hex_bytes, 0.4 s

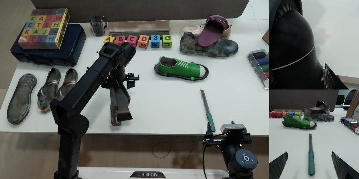R 291 743 228, -1 24 97, 100 0 1, 88. L -115 724 395, -9 100 3, 100 9 3, 63. Camera 853, -6 88 47, 100 6 0

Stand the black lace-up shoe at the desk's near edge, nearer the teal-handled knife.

800800800800800800000752A6C7FF53084B3AABFB
